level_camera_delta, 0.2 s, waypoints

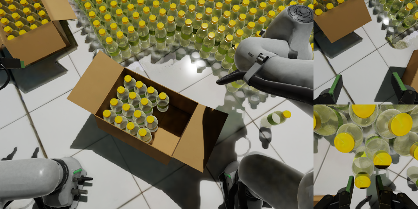R 345 755 347, 0 100 -1, 88 -1 -47, 45. L -486 555 296, 3 90 44, 100 -4 1, 90. Camera 925, -3 96 28, 100 3 0

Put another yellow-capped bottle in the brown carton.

R496507502501500500501
